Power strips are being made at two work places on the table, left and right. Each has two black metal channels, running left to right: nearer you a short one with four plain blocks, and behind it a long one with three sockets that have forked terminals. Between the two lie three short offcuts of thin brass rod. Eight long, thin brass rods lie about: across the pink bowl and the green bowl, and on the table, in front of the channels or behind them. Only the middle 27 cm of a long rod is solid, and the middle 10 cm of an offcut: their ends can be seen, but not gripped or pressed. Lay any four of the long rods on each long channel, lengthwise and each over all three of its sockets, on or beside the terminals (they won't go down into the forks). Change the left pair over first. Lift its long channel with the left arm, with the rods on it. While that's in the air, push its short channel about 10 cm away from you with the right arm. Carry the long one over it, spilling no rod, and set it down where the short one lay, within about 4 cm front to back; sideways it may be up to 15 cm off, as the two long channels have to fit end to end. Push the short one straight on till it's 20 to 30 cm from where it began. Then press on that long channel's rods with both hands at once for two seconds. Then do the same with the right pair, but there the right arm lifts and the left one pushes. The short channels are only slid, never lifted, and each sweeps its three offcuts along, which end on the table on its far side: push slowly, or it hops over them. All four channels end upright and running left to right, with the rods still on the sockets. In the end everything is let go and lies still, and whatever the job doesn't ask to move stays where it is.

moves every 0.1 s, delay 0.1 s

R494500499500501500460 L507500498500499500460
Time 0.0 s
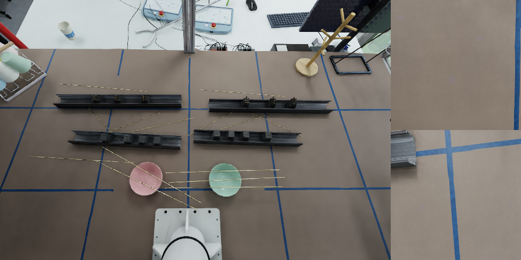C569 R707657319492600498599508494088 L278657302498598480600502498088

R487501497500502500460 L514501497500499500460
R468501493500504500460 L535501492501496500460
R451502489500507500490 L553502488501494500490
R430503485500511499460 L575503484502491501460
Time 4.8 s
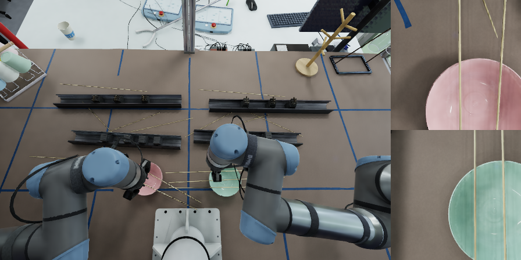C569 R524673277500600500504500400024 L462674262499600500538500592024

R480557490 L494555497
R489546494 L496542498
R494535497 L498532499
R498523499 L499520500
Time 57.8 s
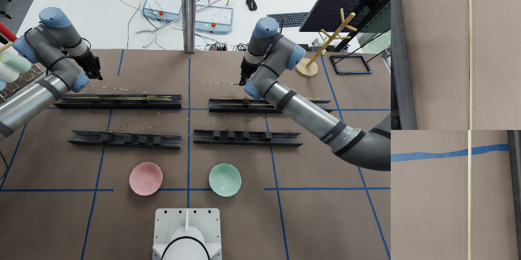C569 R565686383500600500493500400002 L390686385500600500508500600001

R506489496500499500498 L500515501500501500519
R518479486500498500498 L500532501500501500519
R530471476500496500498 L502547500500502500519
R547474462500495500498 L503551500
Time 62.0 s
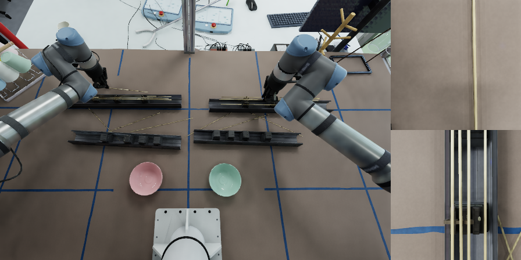C569 R590683361500600500501500400019 L390705386499600500509500600002

R500477500 L501472500
R500479500 L499459500
R500485501 L498452500
R500490501 L498449500
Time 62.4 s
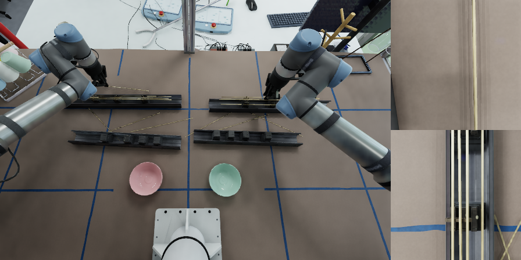C569 R590678361500600500501500400019 L390699386499600500510500600002

R500493501 L498457500
R500496501 L498466500
R500497501 L498478500
R500498500 L498487500
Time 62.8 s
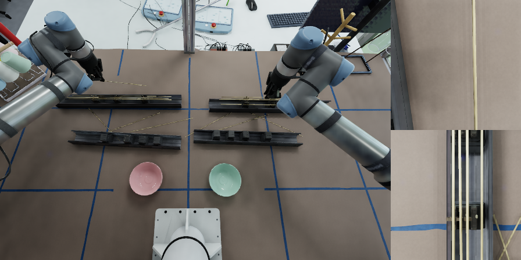C569 R590677361500600500501500400019 L390689386499600500510500600002

L498493500
L498496500
L498498500
hold
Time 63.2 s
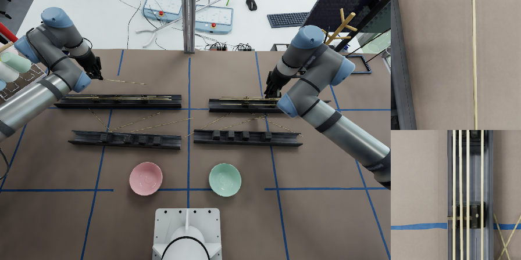C569 R590676361500600500501500400019 L390686386499600500510500600002

hold
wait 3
L502496498
L505491496
L516481488500498500498
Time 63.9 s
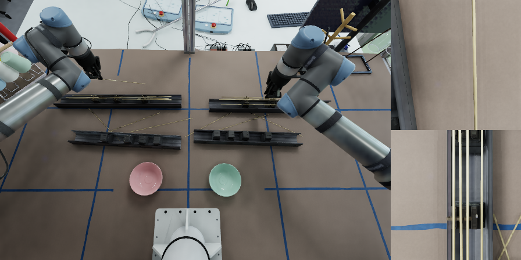C569 R590676361500600500501500400019 L390686385499600500510500600002

L527472480500497500498
L544475467500494500498
L558481455500493500498
L568488448500492500498
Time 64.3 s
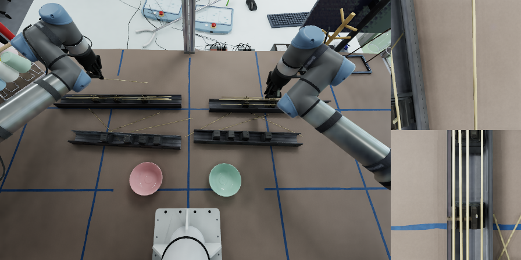C569 R590676361500600500501500400019 L396680382499600500507500600002

L573493444500492500498
L568501447500493500498
L562507452500494500498
L547514462500496500498
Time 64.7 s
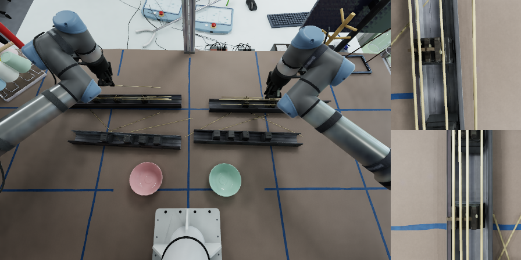C569 R590676361500600500501500400019 L412678370499600500501500600002

L535519472
L523519481
L515516488
L509511493
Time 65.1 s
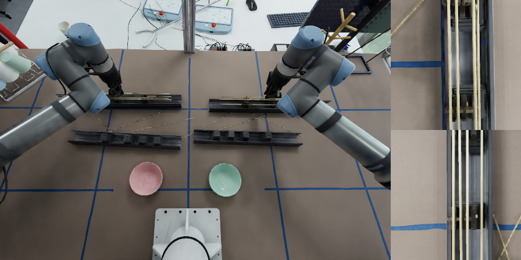C569 R590676361500600500501500400019 L422682362499600500498500600002

L505508496
L502505498
L501503498
L501502499
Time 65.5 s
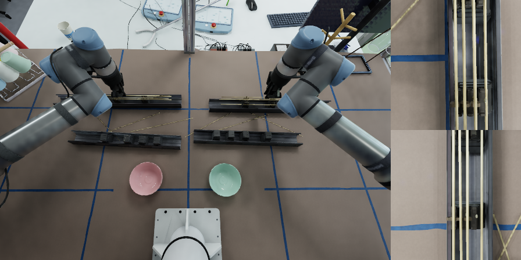C569 R590676361500600500501500400019 L423684361499600500498500600002

hold
hold
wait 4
R494499498500500500540 L500499500500500500540
R489498495500501500540 L500499500500500500540
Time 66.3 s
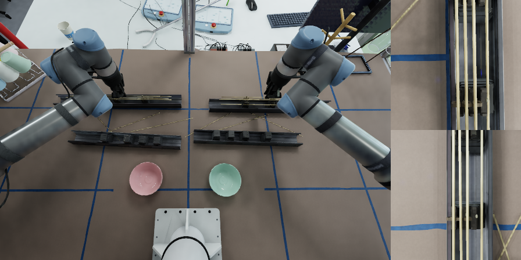C569 R590676361500600500501500400019 L423685361499600500498500600002

R472497486501504501540 L500499500500500500540
R457495478502507502540 L500499500500500500540
R439493468503513504540 L498499501500500500540
R425491461503517505537 L497498501500500500540
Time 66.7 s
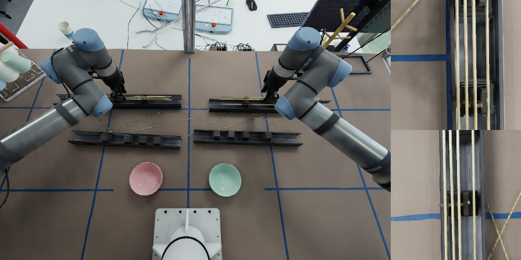C569 R585676358499600501498500400055 L423685361499600500498500600038

R414490456504522506529 L492498503500500500538
R408489452504525507528 L487497505500500500538
R405488450505528508515 L485502505500500500524
R404488449505530509500 L485506504500500500509
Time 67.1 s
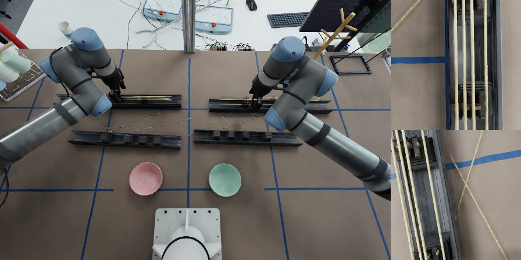C569 R566674348495600504481503402086 L422684361499600500498500600075

R403488449506532510500 L489515503
R403488449506533511500 L492522502
R402488450506534511500 L495530502
R402488449506534511500 L497536500
